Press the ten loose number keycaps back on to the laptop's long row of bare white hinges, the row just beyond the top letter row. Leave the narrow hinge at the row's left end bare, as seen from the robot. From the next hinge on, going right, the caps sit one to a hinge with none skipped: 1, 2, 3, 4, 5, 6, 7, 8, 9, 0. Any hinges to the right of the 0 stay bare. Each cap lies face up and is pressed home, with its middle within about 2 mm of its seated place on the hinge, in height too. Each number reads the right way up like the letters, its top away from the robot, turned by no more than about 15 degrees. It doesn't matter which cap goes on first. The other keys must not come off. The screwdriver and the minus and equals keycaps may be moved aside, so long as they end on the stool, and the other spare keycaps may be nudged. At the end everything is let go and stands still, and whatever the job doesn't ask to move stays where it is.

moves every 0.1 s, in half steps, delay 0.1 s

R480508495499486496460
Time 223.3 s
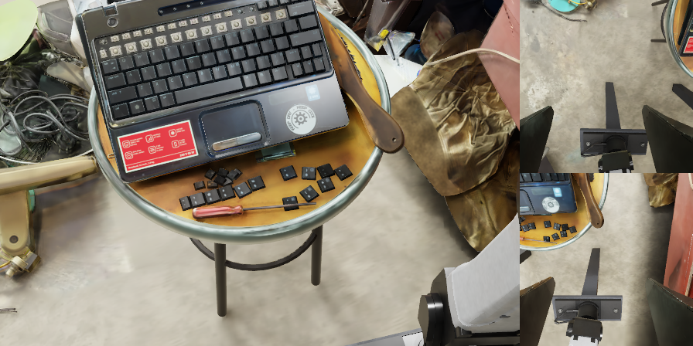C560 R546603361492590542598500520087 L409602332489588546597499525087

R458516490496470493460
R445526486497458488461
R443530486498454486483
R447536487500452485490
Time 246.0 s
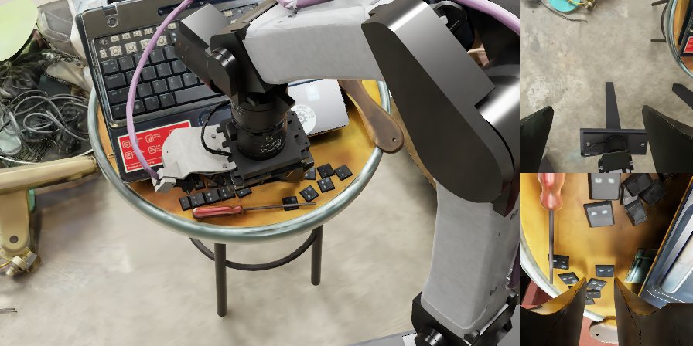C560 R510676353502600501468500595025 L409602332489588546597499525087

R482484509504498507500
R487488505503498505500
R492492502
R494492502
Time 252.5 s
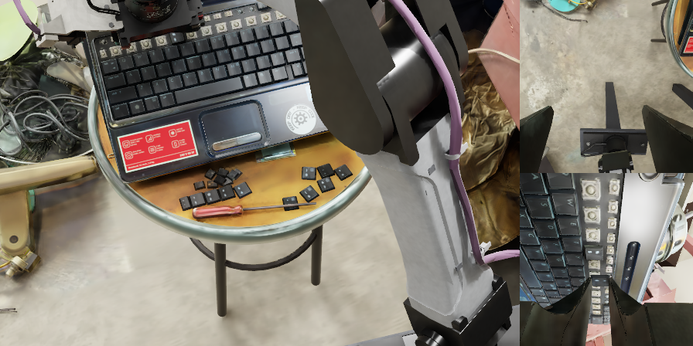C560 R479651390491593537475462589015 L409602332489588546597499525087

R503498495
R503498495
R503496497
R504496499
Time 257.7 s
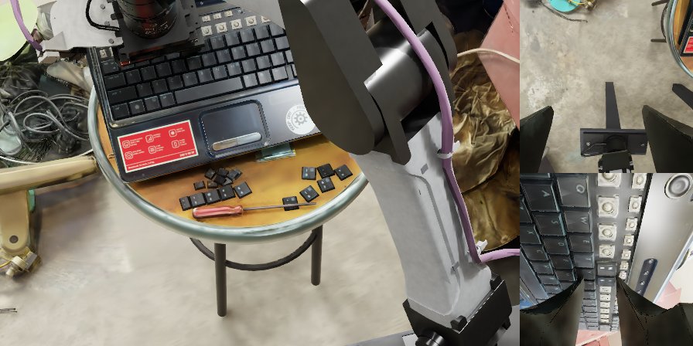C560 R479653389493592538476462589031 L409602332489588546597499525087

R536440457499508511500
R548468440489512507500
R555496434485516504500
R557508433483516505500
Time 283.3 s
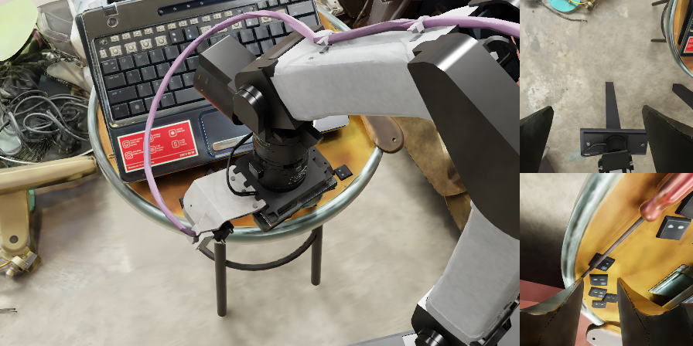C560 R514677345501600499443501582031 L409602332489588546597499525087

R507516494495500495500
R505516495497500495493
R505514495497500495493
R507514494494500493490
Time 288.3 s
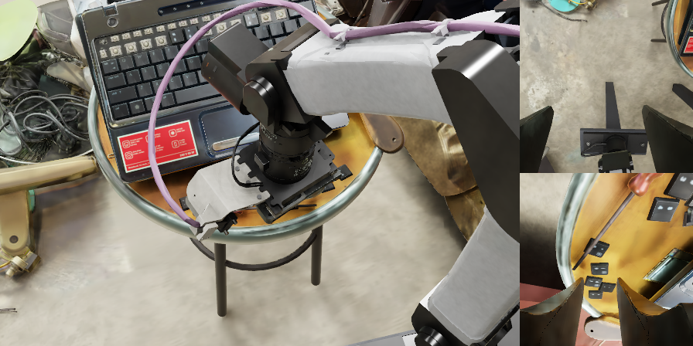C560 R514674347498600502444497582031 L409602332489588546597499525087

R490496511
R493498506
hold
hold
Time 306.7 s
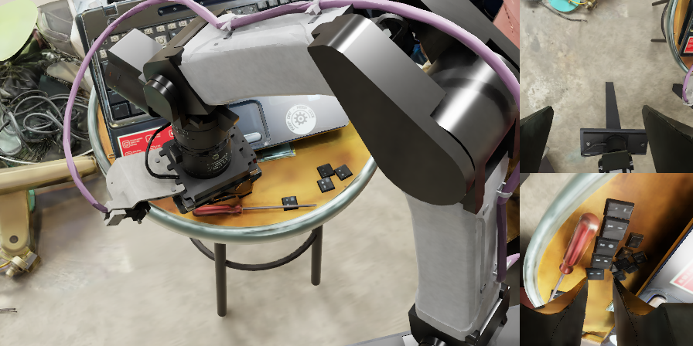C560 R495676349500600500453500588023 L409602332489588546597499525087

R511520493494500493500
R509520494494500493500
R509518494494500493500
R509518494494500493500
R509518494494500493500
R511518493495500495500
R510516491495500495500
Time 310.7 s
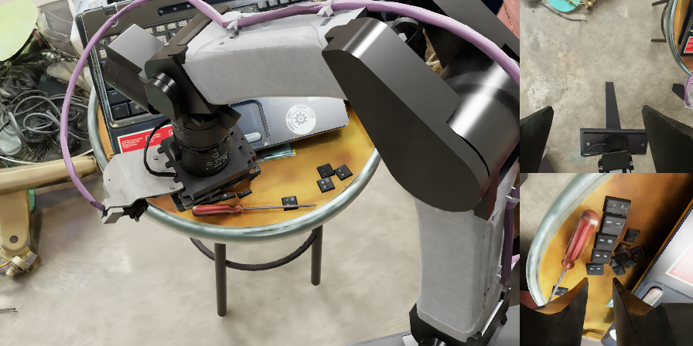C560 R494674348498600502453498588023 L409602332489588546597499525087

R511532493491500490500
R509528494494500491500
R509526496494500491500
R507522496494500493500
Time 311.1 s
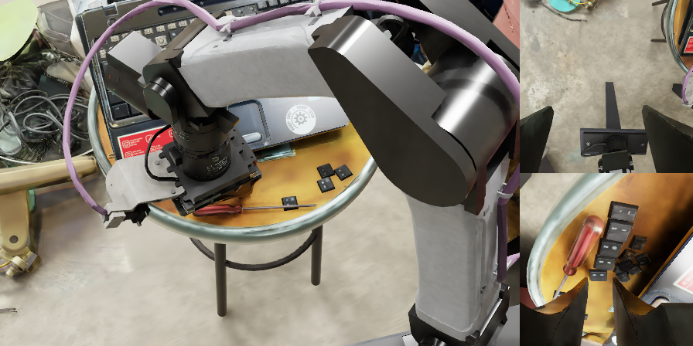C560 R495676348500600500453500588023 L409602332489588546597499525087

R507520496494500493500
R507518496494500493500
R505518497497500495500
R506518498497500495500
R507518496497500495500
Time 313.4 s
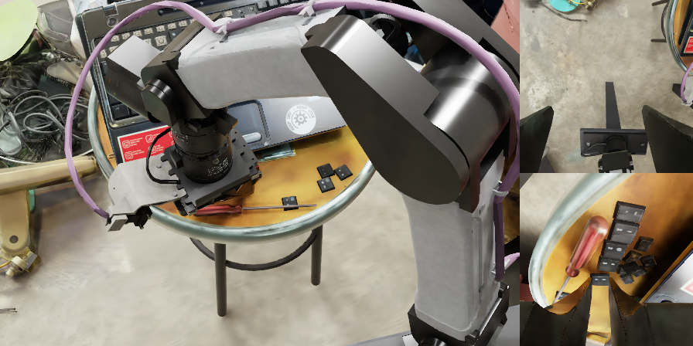C560 R496676347504600499453503588015 L409602332489588546597499525087

R435360590535516522500
R435376600536518519500
R441392605533518516500
R452420600527518509500
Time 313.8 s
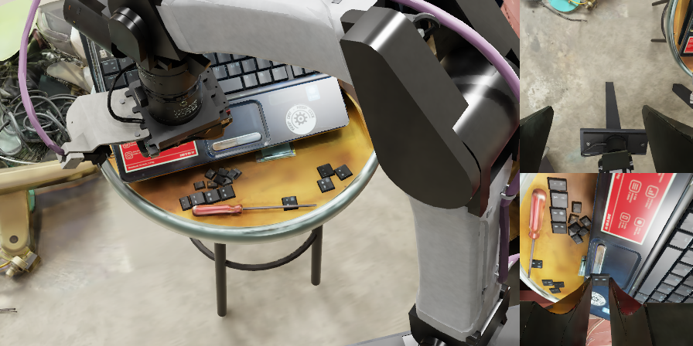C560 R485657359495599513459486590015 L409602332489588546597499525087

R462440593524518506500
R467448585522516505500
R466454583522516507500
R468460583520516507500
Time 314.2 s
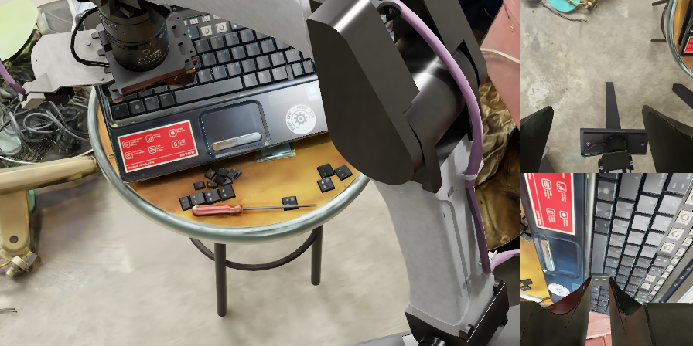C560 R478650372494597524465476591015 L409602332489588546597499525087

R474468573519514508500
R479472563516512506500
R489472544512510505500
R491480537512508505500
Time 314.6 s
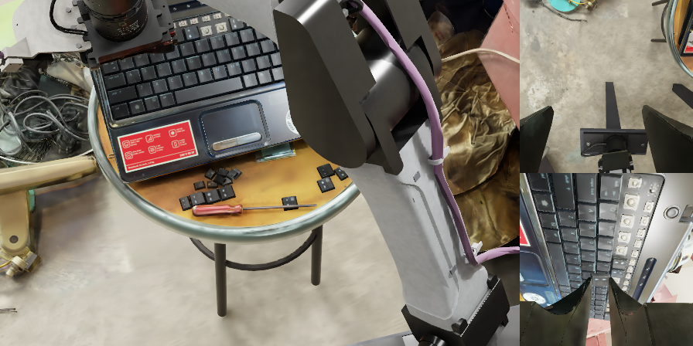C560 R472648381493595531470469590015 L409602332489588546597499525087

R496490532512508505500
R494494533512508505500
R497496530509508504500
R499500527509508502500
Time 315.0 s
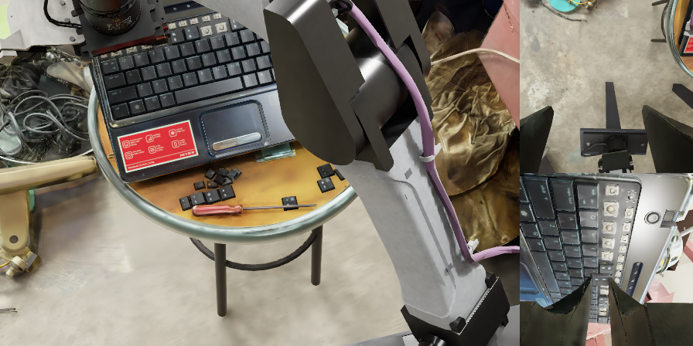C560 R471649384493594534472465590015 L409602332489588546597499525087

R498494525507506504500
R502494522507506504500
R503496518507506504500
R504500515505504503500
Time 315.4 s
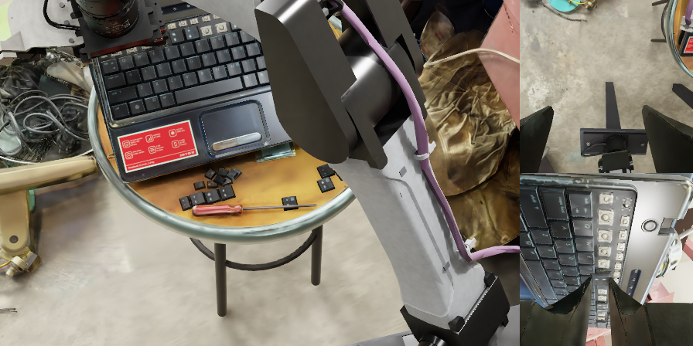C560 R469651386492593536474463589015 L409602332489588546597499525087

R509502510
R509498510
R509496510
R509496510
R509496510
R509496510
R508496508
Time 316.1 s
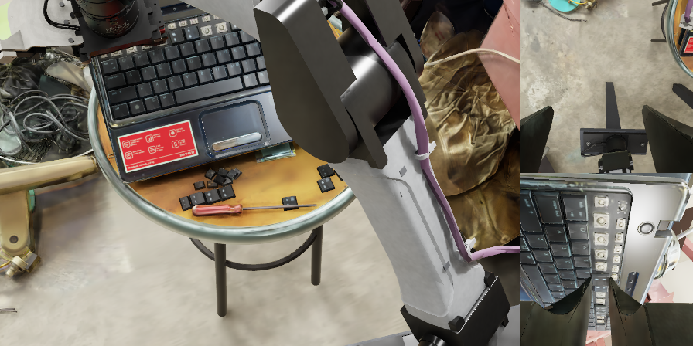C560 R470651386492593537474463589015 L409602332489588546597499525087

R505496505
R502494501
R501494502
R501494502
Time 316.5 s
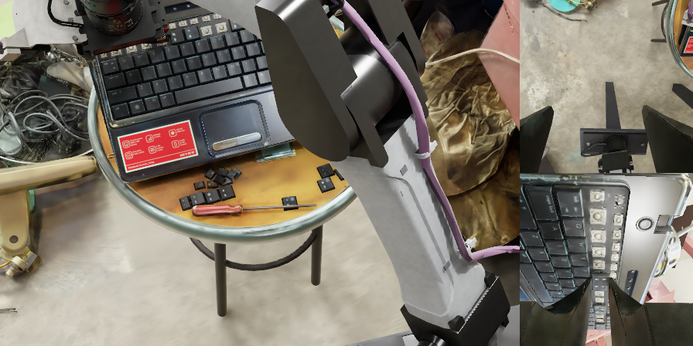C560 R471652387493593537475462589015 L409602332489588546597499525087

R500494500
R500494500
R500494500
R500496500
R500496500
R500496500
R500496500
R500496500
R500496500
R500496500
R500496500
R500496500
R500496500
R498494501
R500496500
R500502500
R500508500499500498500
R500514500497500497500
R500520500497500495500
R500520500497500495500
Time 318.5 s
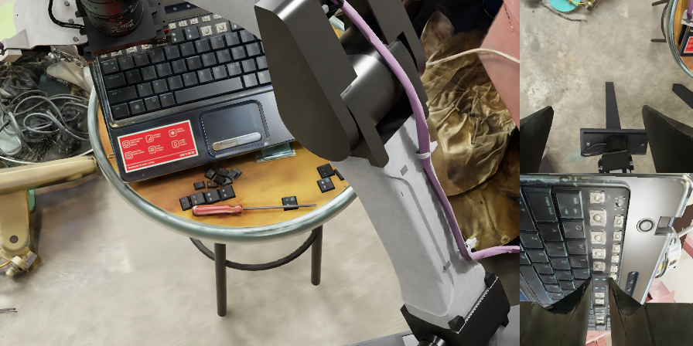C560 R471652387493592537475462589015 L409602332489588546597499525087

R500522500497500495500
R500522500497500495500
R499522498495500495500
R502532499494500493500
R504540501494500493500
R504542501492500494500
R506546500492502494500
R506548500492500494500
R508554498492500492500
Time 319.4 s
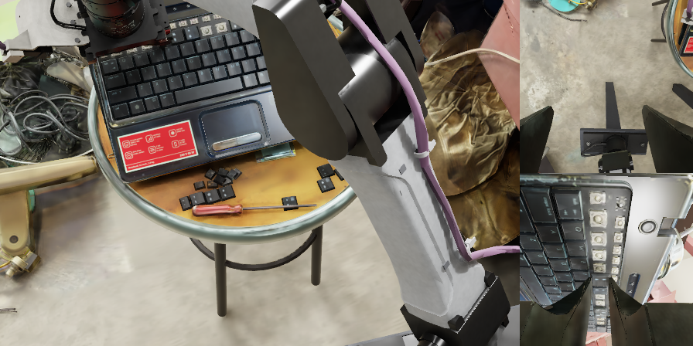C560 R471653387493593537475463589015 L409602332489588546597499525087

R510556499492500492500
R510552499492502492500
R512550499491500490500
R512548499491500490500
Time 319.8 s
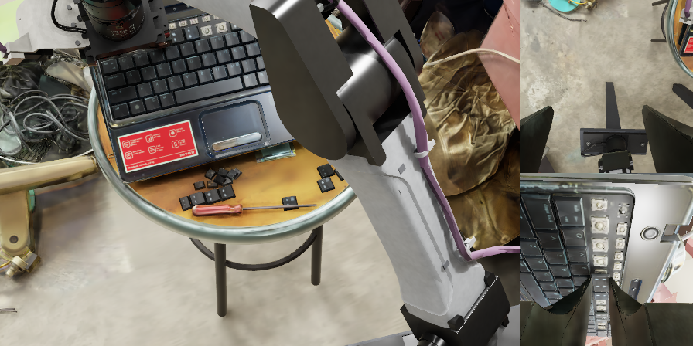C560 R471654388493593537476463590015 L409602332489588546597499525087

R512548499491500490500
R512548499491500490500
R512548499491500490500
R512542497492500492500
R511538495492500492500
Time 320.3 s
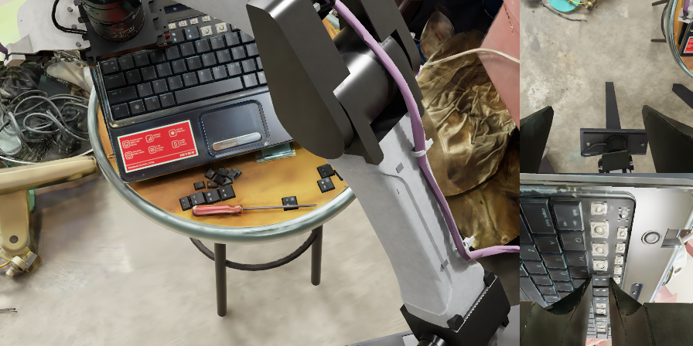C560 R470656388493593537476463590015 L409602332489588546597499525087

R511538495492500492500
R506518498495500495517
R500500500500500500517
R498500501500500500512
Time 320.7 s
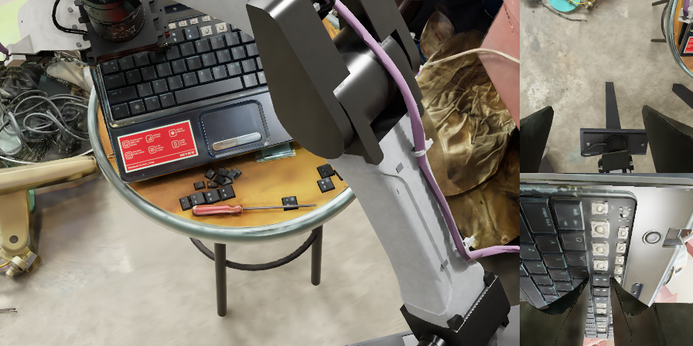C560 R471656387494593536475464590024 L409602332489588546597499525087

R498498509
R496484509507500504500
R496470509508500506500
R496444509513500511500
R496418509517500516500
R501418479510500516500
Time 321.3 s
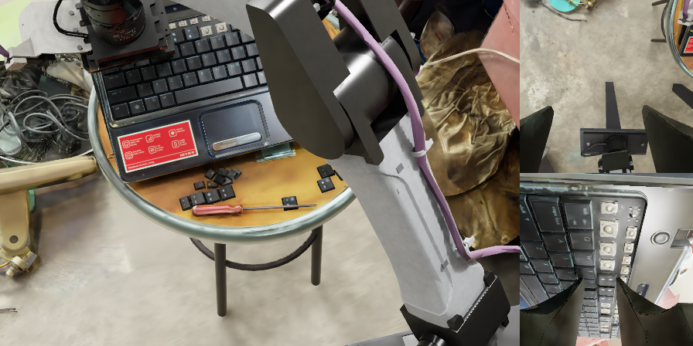C560 R471656387494594535475465590030 L409602332489588546597499525087

R506420451502500514500
R504434437497498511500
R500460421488498511500
R493482409485496512500
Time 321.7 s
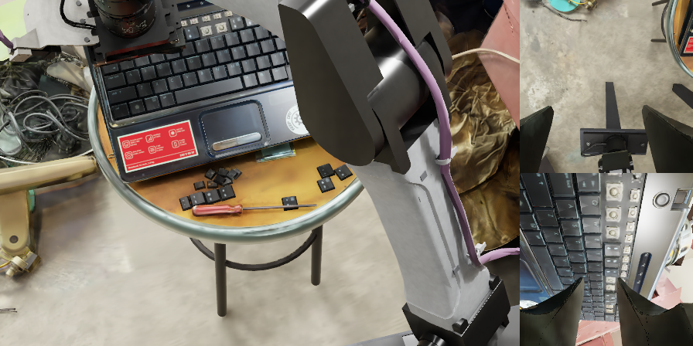C560 R475650383493593535477464591031 L409602332489588546597499525087

R491486409485496512500
R491490409483496513500
R490492407483498513500
R490494414483498513500
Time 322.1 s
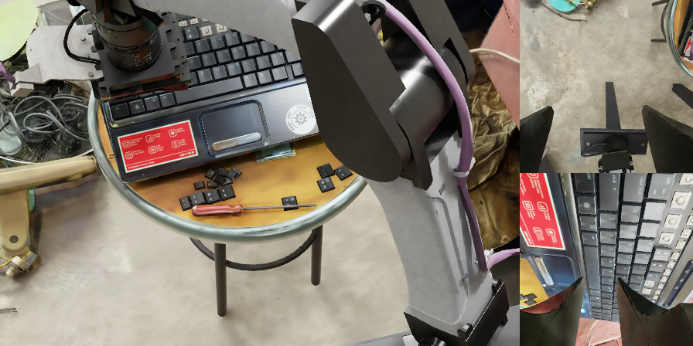C560 R477653370493596526476474593031 L409602332489588546597499525087

R490502414483498513469
R490508414481498513469
R488508423483498515486
R484514430483498515500
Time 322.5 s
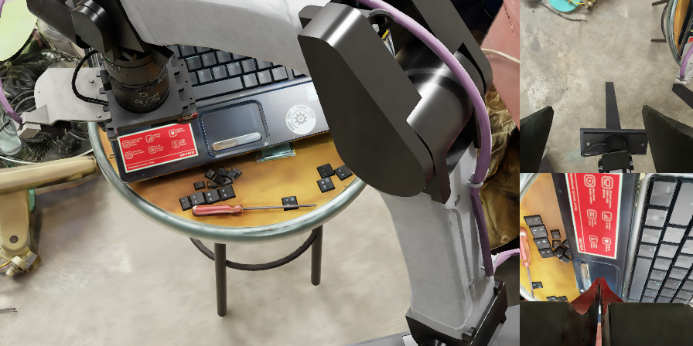C560 R479659358494599515475484596000 L409602332489588546597499525087

R481514437483498515500
R482514441485498514500
R480506449488498516500
R481502459491498515500
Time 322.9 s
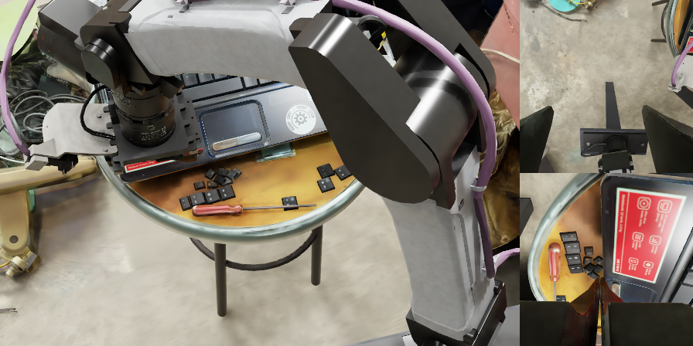C560 R480667351493600506476493597000 L409602332489588546597499525087

R478498471493498514500
R477494475493496514500
R477494477495496512500
R480496478495496512500
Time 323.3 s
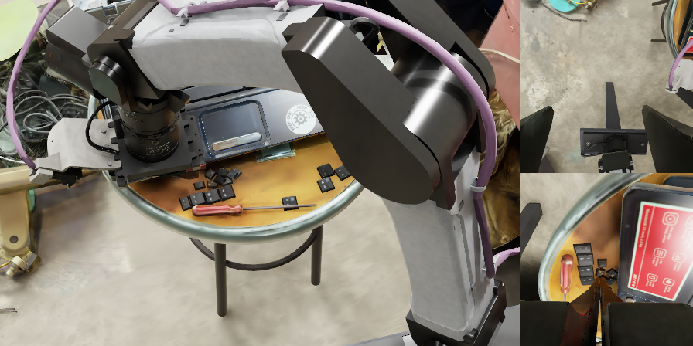C560 R480670348492600502476496597000 L409602332489588546597499525087

R480494480494496510500
R481496482496496509500
R481500484498496509500
R483502484498498507500
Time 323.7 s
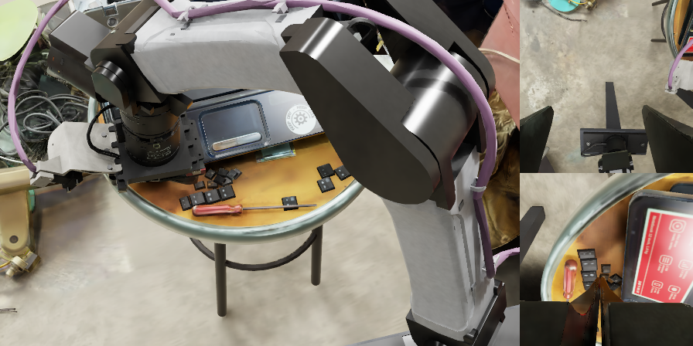C560 R480672347490600501476497597000 L409602332489588546597499525087

R485498483498498507500
R482494486498498507500
R484494486498498507500
R482492486498496507500
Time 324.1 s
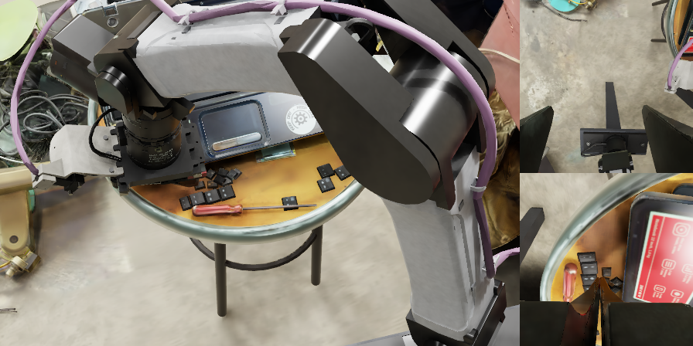C560 R480673347490599501476497597000 L409602332489588546597499525087

R482492486498498507500
R484492488498498507500
R488492493
R493492498
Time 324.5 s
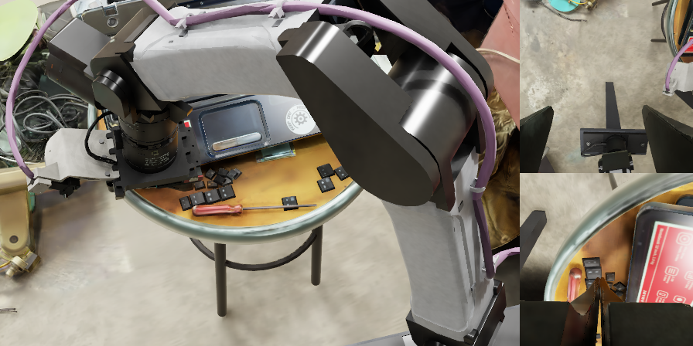C560 R478673345488599499475498597000 L409602332489588546597499525087

R496492499
R498492501
R498492501
R499492502
R501494502
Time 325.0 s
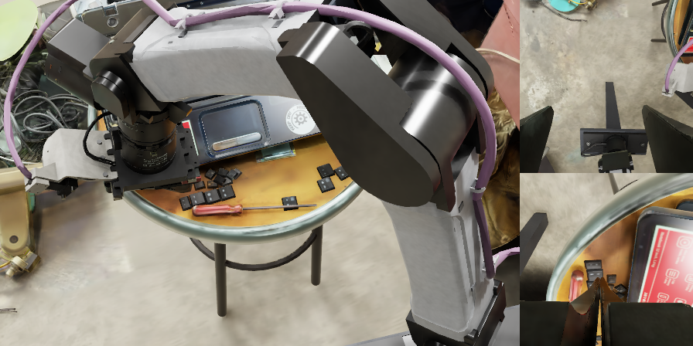C560 R478673345487599499475498597000 L409602332489588546597499525087

R501496502
hold
hold
hold
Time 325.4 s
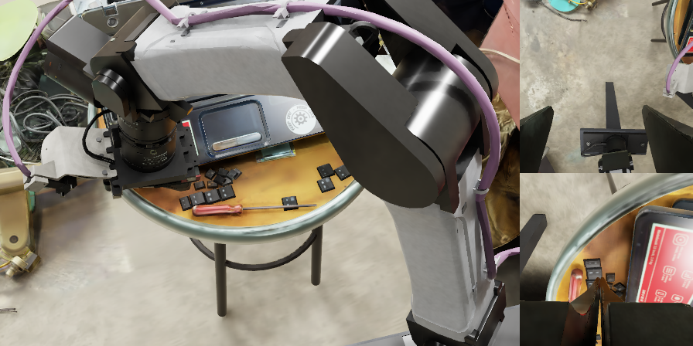C560 R477672345487599499475497597000 L409602332489588546597499525087

R503510497499496496500
R505518497498494492500
R507524496496494491500
R507530494496492491500
R507532496495492489500
R511538493495494487500
R511540493493494487500
R511536495495496489500
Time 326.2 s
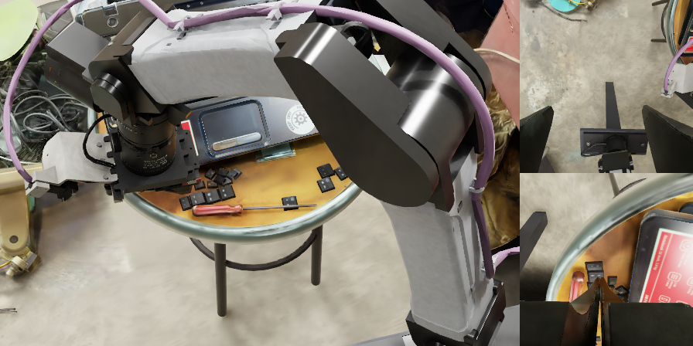C560 R478674344488599498474499596000 L409602332489588546597499525087

R511532495495496489500
R509530496495496489500
R509530496496496491500
R510528497496496491500
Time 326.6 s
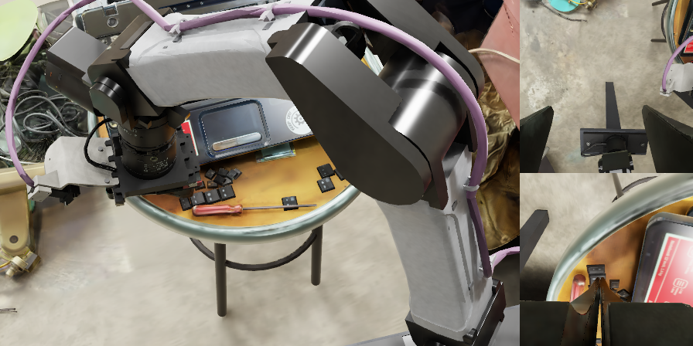C560 R478675344490599497474500596000 L409602332489588546597499525087

R508524498496496491500
R508524498496496493500
R508524498496496493500
R508524498496496493500
R506520498496496493500
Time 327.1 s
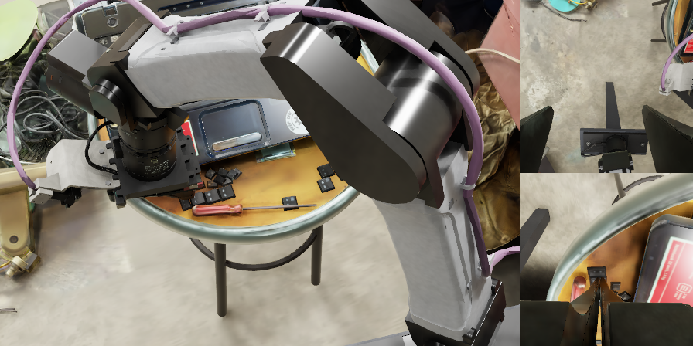C560 R478676344491600496473501596000 L409602332489588546597499525087

R504510499
R502508499
R502508499
R508512498
R513514495
R526514495497500495500
R537514499497500495500
